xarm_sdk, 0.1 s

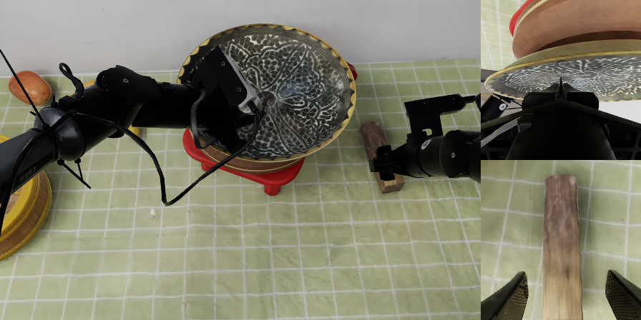R 370 -278 65, 48 6 -87, 14 -99 1, 59. L 385 -32 191, 33 -76 -56, 92 40 -1, 5. Camera -11 -2 709, 52 -1 -86, -3 -100 -1
right.set_servo_cartesian([369.8, -278.3, 64.7, 179.5, -29.2, 8.5])
right.set_gripper_position(506)
left.set_servo_cartesian([384.5, -31.8, 191.2, -179.3, 55.6, 114.1])
left.set_gripper_position(41)

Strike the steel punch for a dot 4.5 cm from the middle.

right.set_servo_cartesian([373.1, -276.2, 52.8, 179.6, -27.9, 8.2])
right.set_gripper_position(514)
left.set_servo_cartesian([387.3, -36.4, 186.6, -179.6, 55.7, 114.1])
left.set_gripper_position(0)
